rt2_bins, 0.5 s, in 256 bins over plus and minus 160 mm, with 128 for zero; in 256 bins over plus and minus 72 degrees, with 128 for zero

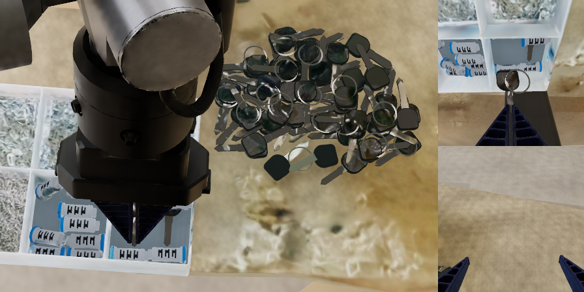R 542 -318 146, 80 21 -57, 26 -96 1, 103. L 283 43 92, -36 0 -93, 1 -100 -1, 6. Camera 151 7 854, 27 -4 -96, 5 -100 6

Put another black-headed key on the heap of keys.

0 128 128 128 128 128 128 0 146 115 128 124 119 129 255
